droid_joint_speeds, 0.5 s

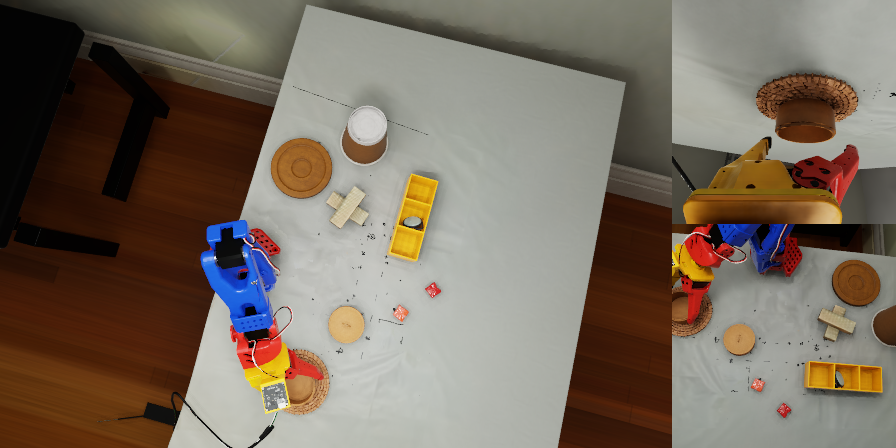R joints 65 -27 74 -2 99, 95 -188 47, 31 -65 -70, 87 49 -7, 71. Camera 136 -7 800, -4 13 -99, 97 26 0

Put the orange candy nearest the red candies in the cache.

[-0.84, 0.59, -1.22, 1.40, -0.32, 0.53]
